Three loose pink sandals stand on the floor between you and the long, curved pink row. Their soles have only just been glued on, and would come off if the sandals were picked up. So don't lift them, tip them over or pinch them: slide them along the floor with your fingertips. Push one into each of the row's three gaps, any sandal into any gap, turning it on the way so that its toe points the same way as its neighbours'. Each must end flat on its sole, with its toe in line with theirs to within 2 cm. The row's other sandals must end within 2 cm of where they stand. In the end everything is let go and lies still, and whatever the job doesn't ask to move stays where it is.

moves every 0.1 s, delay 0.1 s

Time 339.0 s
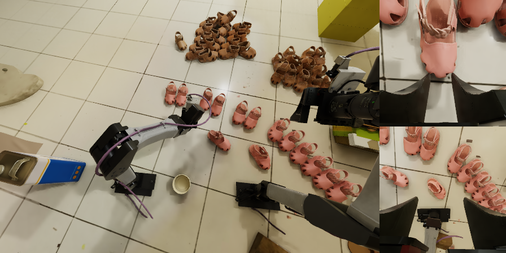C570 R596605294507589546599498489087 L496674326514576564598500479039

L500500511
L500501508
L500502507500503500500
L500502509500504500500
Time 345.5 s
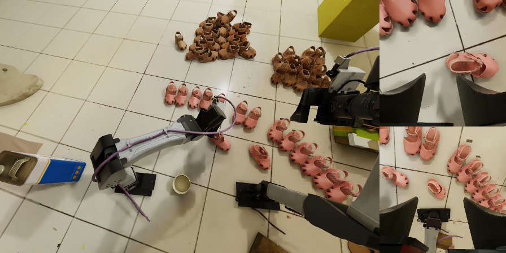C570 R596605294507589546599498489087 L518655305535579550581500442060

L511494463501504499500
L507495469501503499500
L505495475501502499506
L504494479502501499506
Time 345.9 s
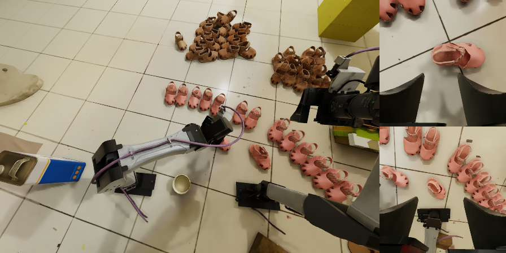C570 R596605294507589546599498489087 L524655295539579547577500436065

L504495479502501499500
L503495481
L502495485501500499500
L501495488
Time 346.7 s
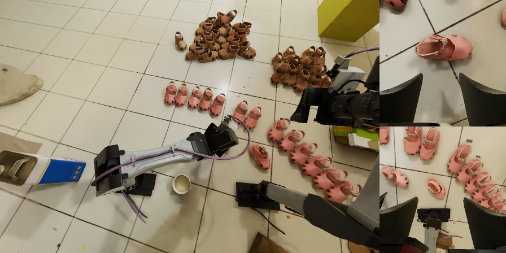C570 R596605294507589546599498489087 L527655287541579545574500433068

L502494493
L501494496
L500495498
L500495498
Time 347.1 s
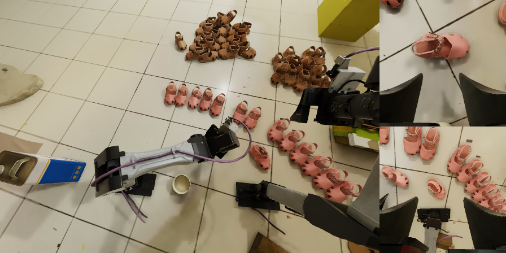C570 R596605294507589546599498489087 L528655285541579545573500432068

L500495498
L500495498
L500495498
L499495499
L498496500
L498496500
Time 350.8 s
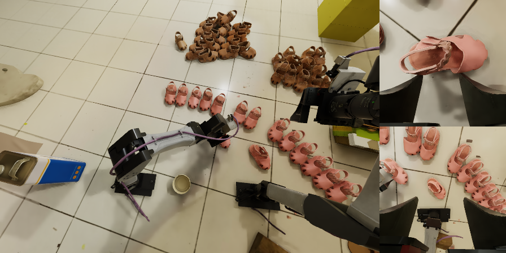C570 R596605294507589546599498489087 L531673300558579519531500405068

L516505513500530498500
L516504512499529498500
L516504511499526498500
L517503511500524496500
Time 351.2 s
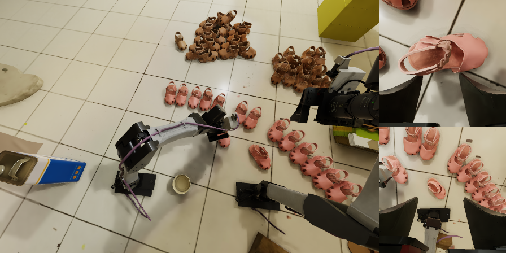C570 R596605294507589546599498489087 L533673303560580503507499400068

L516504510500522496500
L514504510499521497500
L513505510499519497500
L513505509499516496500
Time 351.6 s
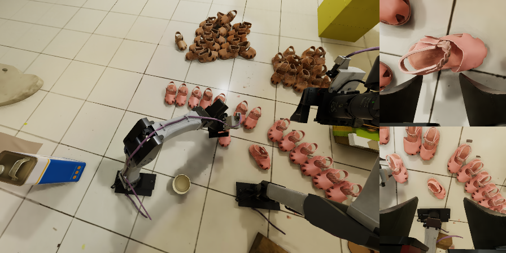C570 R596605294507589546599498489087 L536673305559580492489498401068

L505503508499512496500
L497501507498508497500
L493483508498505498500
L494464507498504497500
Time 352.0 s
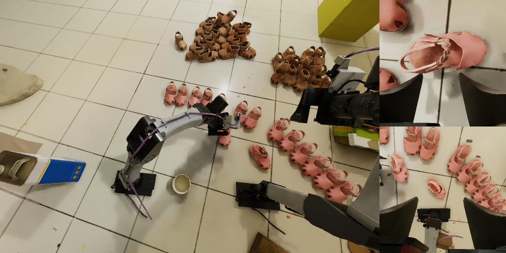C570 R596605294507589546599498489087 L533673306557581486481496402068

L500442509500503495500
L506425511503503491500
L510437512504502490500
L510457510503502490500
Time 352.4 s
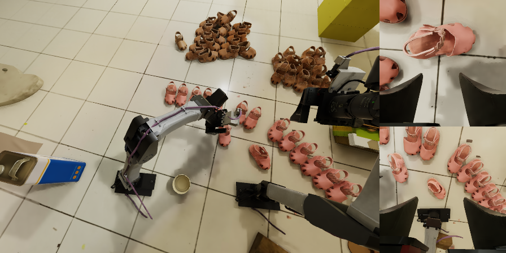C570 R596605294507589546599498489087 L531661306555582484480494402068

L506480507501502494500
L503491505499502496500
L504491505500502496500
L504491505500502496500
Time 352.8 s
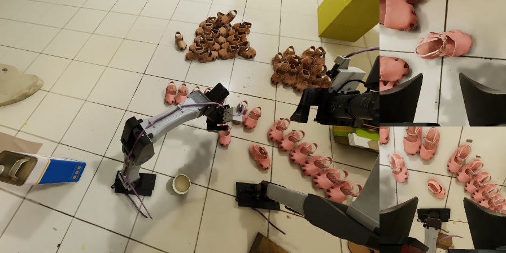C570 R596605294507589546599498489087 L532655307559580486480497402068

L504493505500502497500
L503496503
L502501501
L500505499
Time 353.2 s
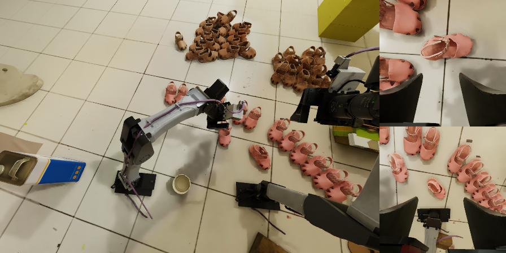C570 R596605294507589546599498489087 L533652309561578486478499402068

L500506499
L500507500
L500506500
L500506500
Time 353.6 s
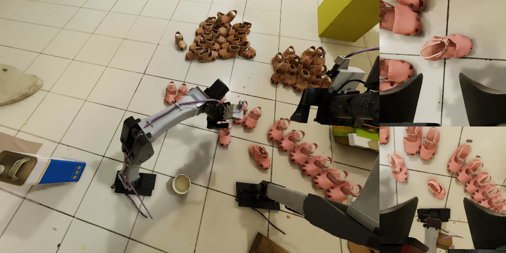C570 R596605294507589546599498489087 L533652308561578485478499402068

L500504500
L500502500
hold
hold
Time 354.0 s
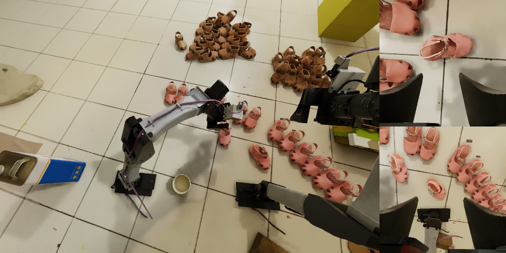C570 R596605294507589546599498489087 L533653308561578485478498403068

hold
R489510498501499501493 L487497501500494501500
R478520495503499501493 L474494501500488501500
R470525491503499502500 L462493500500484502500
R468523488504500501493 L456483501500481502500
R470523489505501500493 L456477502502480501500
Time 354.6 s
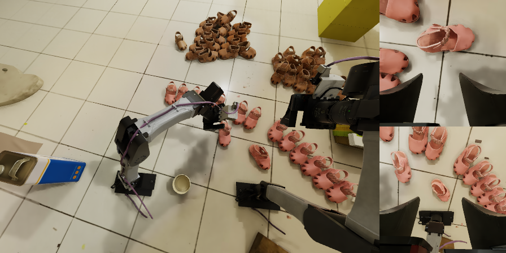C570 R587613293504587549600499493077 L525655309560580490489496401068

R471525490504501500500 L458479501502480501500
R472527489504502500493 L456484500501480502500
R472527490504502500493 L455487499500480503500
R474526490503503500500 L456489500500480503500
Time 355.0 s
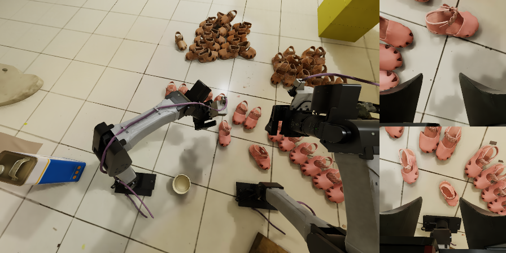C570 R576622290501585553600500498067 L513649310559581502507497400068

R474526491504504500493 L456488500500480502500
R474527491504504499493 L455488499500479502500
R475527491504504499500 L455489499500480502500
R476526492505504499493 L455489499500480503500
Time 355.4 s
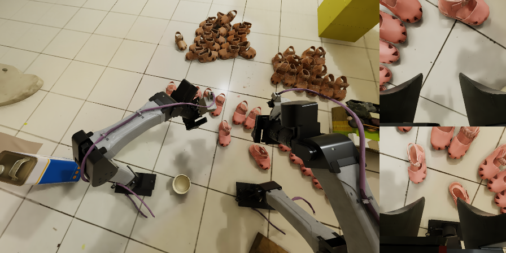C570 R565632287500583556600500501061 L501645311556582513525498403068

R477527493505505499493 L454491498500480503500
R478526493505505499500 L454493497500480503500
R478526493505505500493 L454493496499480503500
R477526494506505500493 L453493496499479503500
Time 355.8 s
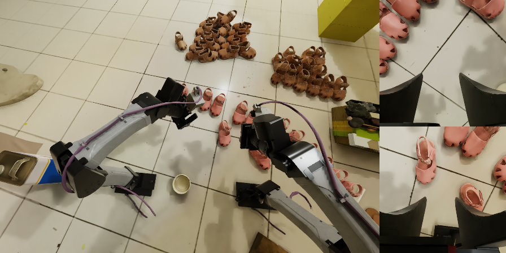C570 R555642285499581559600499503051 L488642312551583522543498410068

R477525494506505500500 L455493497499480503500
R477525495506505499493 L454494496499480503500
R477527495506505499493 L454494496499480503500
R478529495505504499500 L455495495499480503500
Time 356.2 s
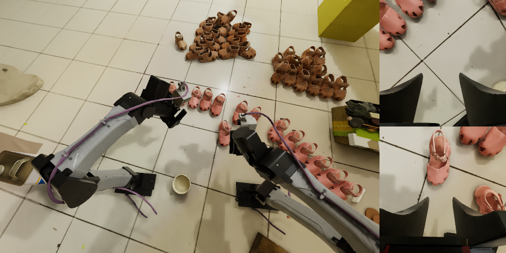C570 R544650283497578563600500506041 L475638313544584530559498419068

R490519497504505499500 L454495496499480503500
R500509500503506498500 L452495495498479503500
R504502503503505499500 L456496495499481503500
R503501503502504499500 L456496495499481502500
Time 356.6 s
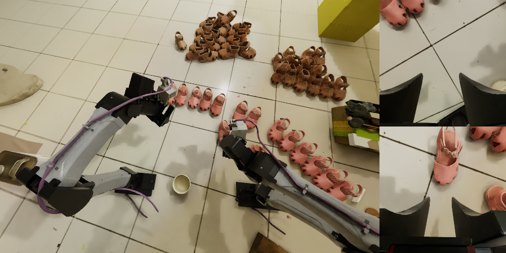C570 R541655281499577564600499503041 L462635314536586537574498433068

R503502502502502499500 L454495495499480502500
R503502502 L457496494498482502500
R502501501 L458495495499482502500
L457492496499481502500
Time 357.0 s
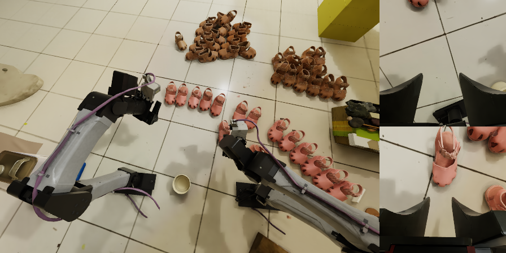C570 R541655282500576565600498502041 L449634314528588539585497447068

L460490497500482502500
L460485498502482502500
L461482500503482502500
L462482500503483502500
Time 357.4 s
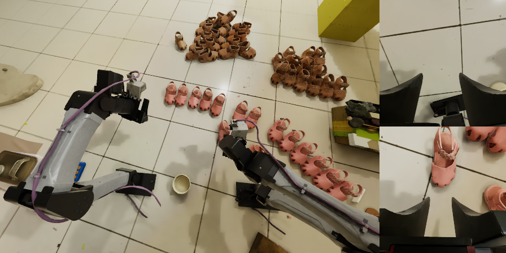C570 R541655282501575566600498501041 L437633313520590539592496462068

L474485500504488502500
L478487499503490502500
L480489498502490502500
L479489499503490502500
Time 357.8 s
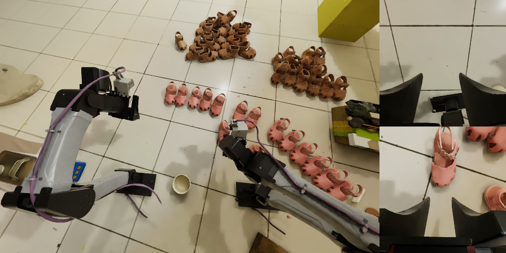C570 R541655282501575566600498501041 L428630314513590542597497475068

L482491499502491501500
L484493498502492501500
L486493499502493501500
L488494499501494502500
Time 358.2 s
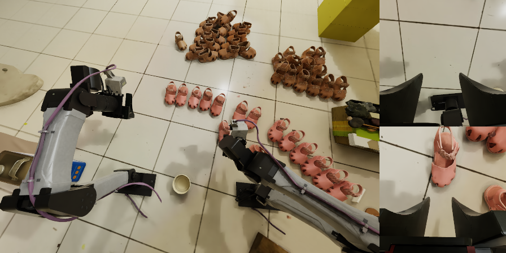C570 R541655282501575566600498501041 L423628314510590543598498482068

L488494499501494502500
L488495499501494502500
L489496499501494501500
L493497499501495501500
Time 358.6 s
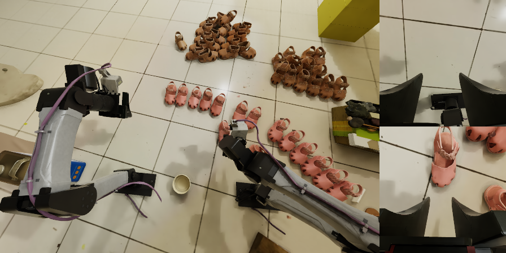C570 R541655282501575566600498501041 L421627314509590543599498485068

L495497499501496501500
L496497499501497502500
L496497499501497502500
L496498498501497502500
L497498498
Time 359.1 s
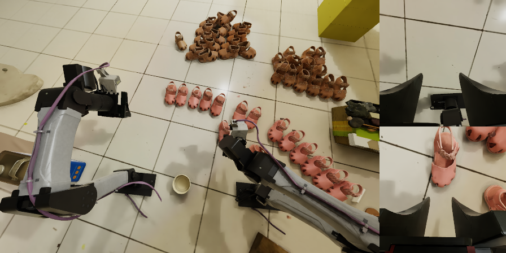C570 R541655282501575566600498501041 L420627314508590544599498487068

L498498498
L499498499
L500498499
L500498499
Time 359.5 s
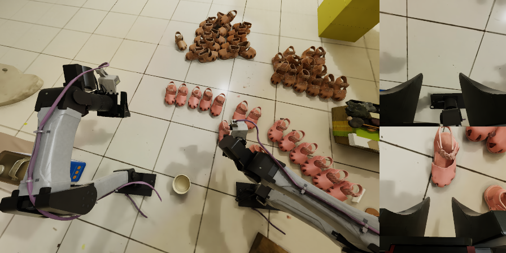C570 R541655282501575566600498501041 L420627314506590544599499488068

L501498499
hold
hold
hold
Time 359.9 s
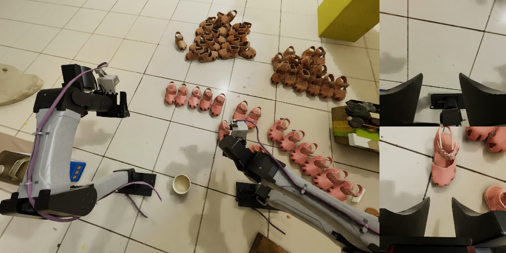C570 R541655282501575566600498501041 L420626314506589545599499489068

hold
R500515500
R500530501
R502532499
R504536498497500497500
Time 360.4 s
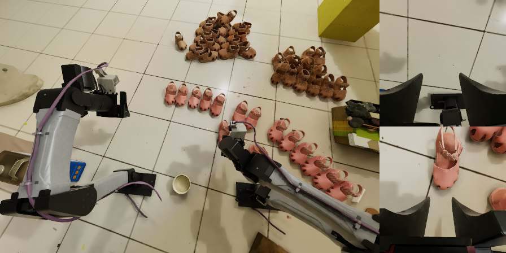C570 R541662282499575567600500501041 L420626314506589545599499489068

R502537501
R504531499
R505526499498500497500
R503522502
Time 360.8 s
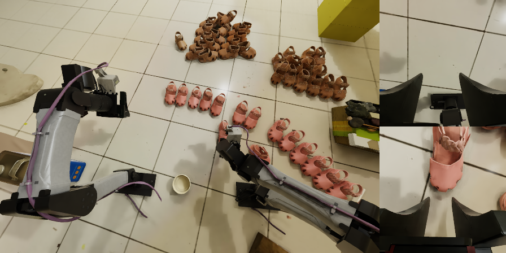C570 R540672283499575566600500502041 L420626314506589545599499489068

R504516508
R506510512498500497500
R503502520498501498500
R501499523499502498500
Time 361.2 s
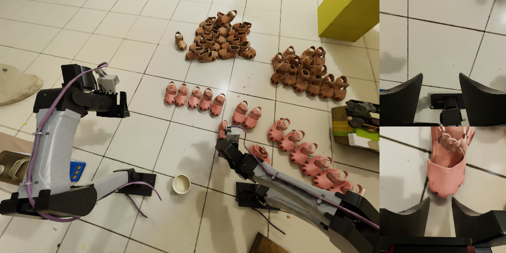C570 R541677285501576565600498501041 L420626314506589545599499489068

R496494522
R492490523502503501500
R492490523502504501500
R492491523502506501500
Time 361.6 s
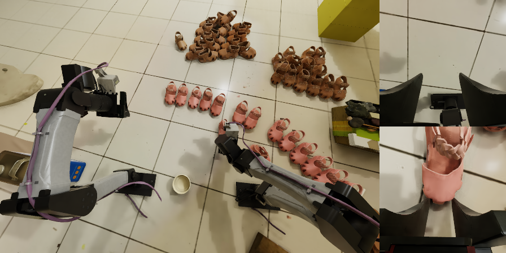C570 R541678289503577564600497499041 L420626314506589545599499489068

R494491519502505502500
R496491518503506502500
R497492518503507502500
R496493519503509501500
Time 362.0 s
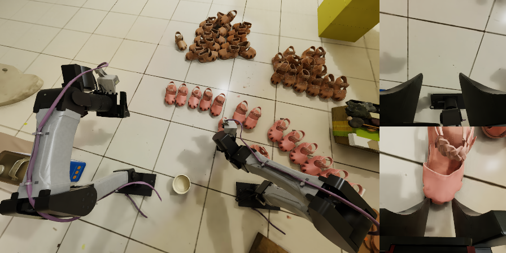C570 R539678292504577563600497497041 L420626314506589545599499489068

R496493520503509501500
R497493519503509501500
R499492515503507501500
R500492513503506501500
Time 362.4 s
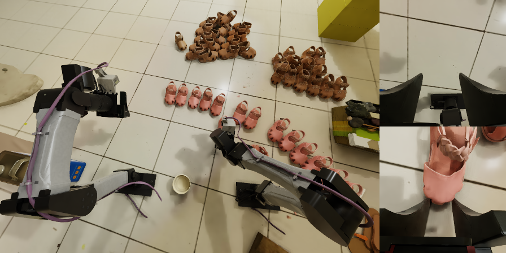C570 R538678294507577563600497492041 L420626314506589545599499489068

R501492512503505501500
R501492511502504500500
R501492511502504500500
R500492511502504500500
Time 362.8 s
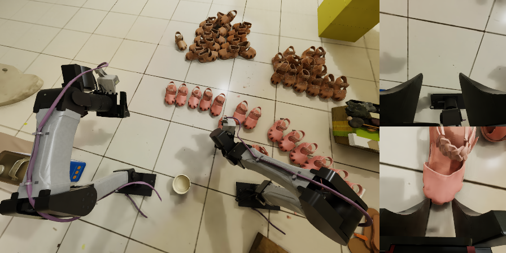C570 R538678295508577563600498491041 L420626314506589545599499489068

R500494509502503500500
R501497505
R501499502
hold
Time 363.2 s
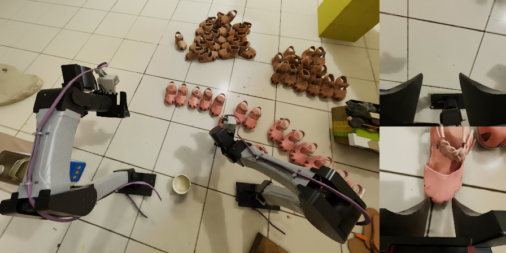C570 R538676297509576565599498488041 L420626314506589545599499489068

hold
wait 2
R499498505
R499497510500501500500
R498497515500505500500
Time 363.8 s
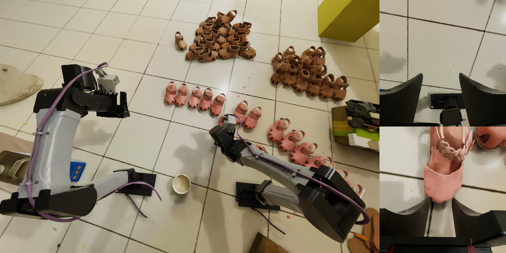C570 R538676299510576565599498486041 L420627314506589544599499489068

R497499516500508500500
R498500516501512500500
R499500515501513501500
R500500513501512501500
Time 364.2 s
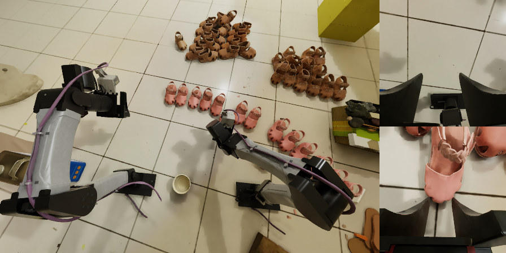C570 R537676304518576562597496477041 L420627314506589544599499489068

R501500511502510502500
R502501510502508501500
R503501509501507501500
R503502509500507500500
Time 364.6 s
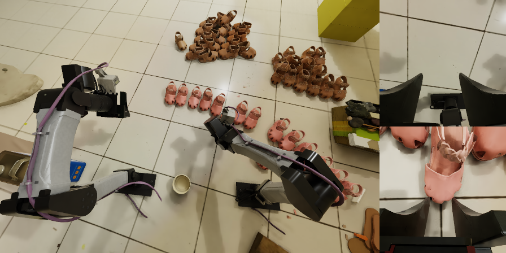C570 R537676307522576562595498468041 L420627314506589544599499489068

R503502508500507500500
R503502507500506500500
R502502504501504500500
R502501502
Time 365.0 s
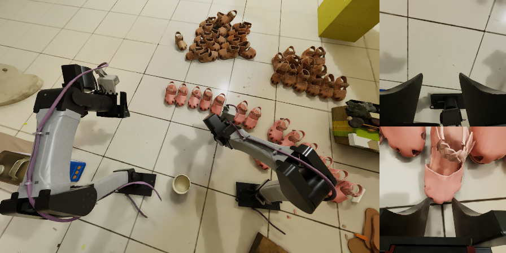C570 R538676310526576560593498463041 L420627314506589544599499489068

hold
hold
hold
R505501501
R510500503
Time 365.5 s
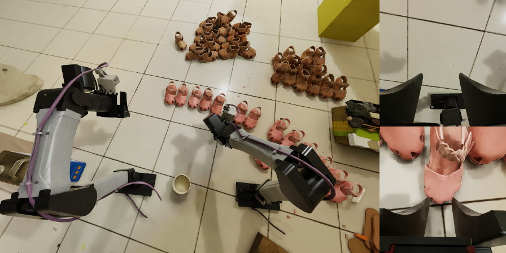C570 R538676310527575560592498462041 L420627314506589544599499489068

R514499506500497500500
R516499506499494499500
R515501508498491499500
R513502510497490499500
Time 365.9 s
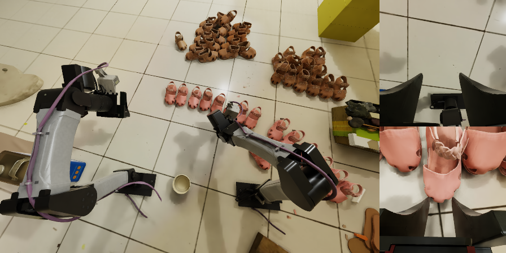C570 R542675315526574562592500461041 L420627314506589544599499489068

R508501512497496499500
R503502512496501499500
R499502516497505500500
R500501517499507500500
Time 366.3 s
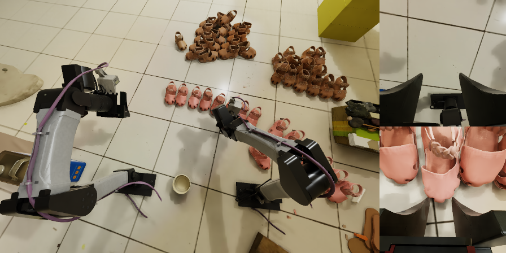C570 R545675320528576559592497461041 L420627314506589544599499489068

R502501514500508501500
R503501511501506501500
R504501509501504501500
R505502507
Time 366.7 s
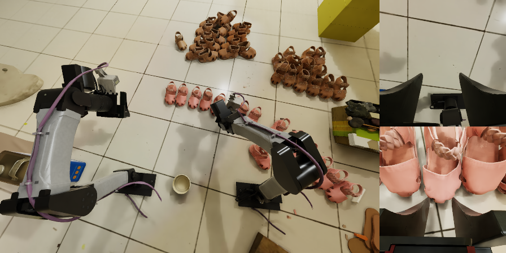C570 R546676325531576558589498454041 L420627314506589544599499489068

R505502507500502500500
R505502508
R505502507
R503502504
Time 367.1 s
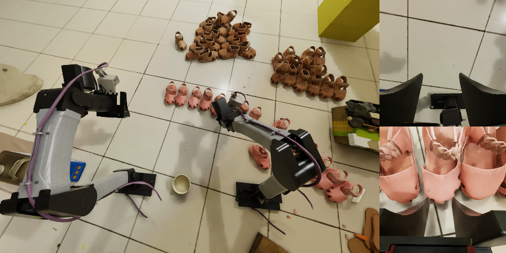C570 R547676327533575557588498452041 L420627314506589544599499489068

R502502502
R500502502
R500502502
R500502502
hold
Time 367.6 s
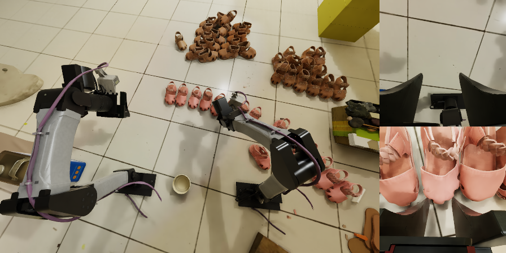C570 R548676327533575557588498452041 L420627314506589544599499489068

hold
hold
hold
hold
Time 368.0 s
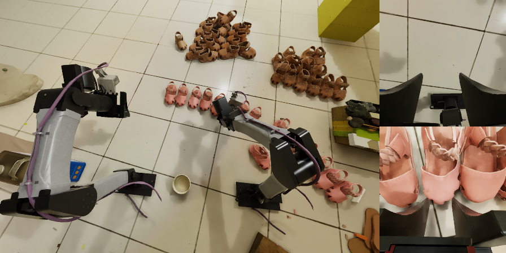C570 R548676328533575557588498452041 L420627314506589544599499489068

R497498495
R494495491
R492487486
R491477482
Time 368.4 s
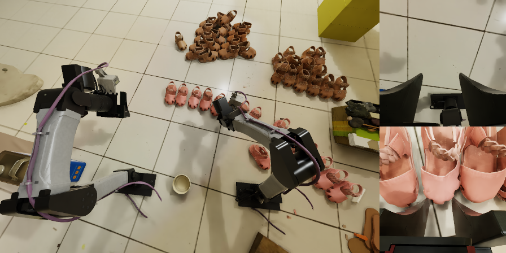C570 R548677326534576555588495453041 L420627314506589544599499489068

R489455486502501501500
R488433494506502503500
R495425492509506505500
R502429481509509505500
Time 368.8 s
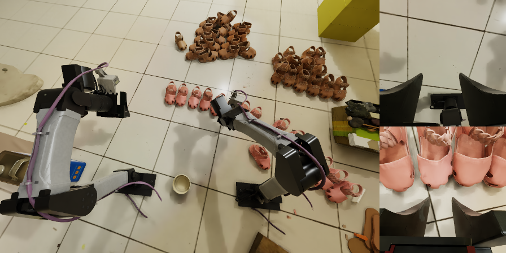C570 R547664321535578551588491453041 L420627314506589544599499489068

R510454470507511504508
R513474467506513505508
R517489462504514504500
R515499466502512502500
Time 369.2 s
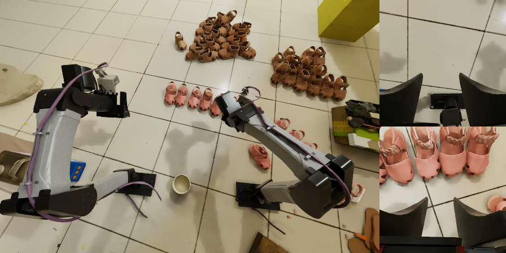C570 R552653312539578549582495443048 L420627314506589544599499489068

R515501466502512502505
R517501461502513502505
R522501455501514502500
R516498467503511502500
